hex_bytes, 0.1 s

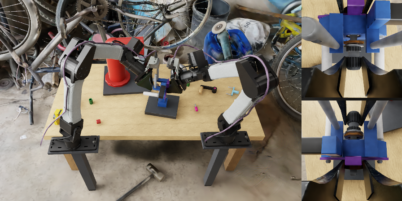R 92 853 826, -84 51 17, 20 0 98, 34. L 6 855 844, 77 61 -19, -20 -6 -98, 28. Camera 1402, 0 75 66, 100 0 0

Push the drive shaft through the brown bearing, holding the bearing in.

802802805800800800FFF800800800800800800FFF
